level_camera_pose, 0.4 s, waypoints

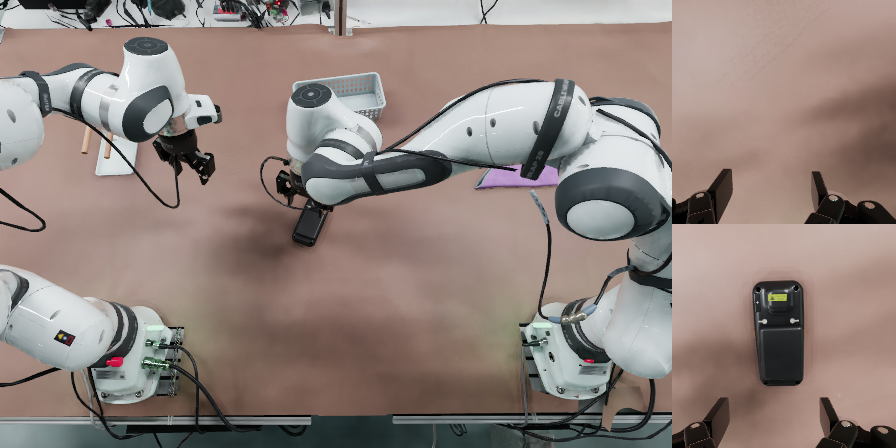R -76 903 380, -8 98 -20, 93 1 -36, 76. L -353 870 453, -8 97 -22, 93 0 -36, 66. Camera 1036, 0 94 35, 100 0 0
R481726345492598480593501464076 L412718363492597478593500464066

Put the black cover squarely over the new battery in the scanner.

done
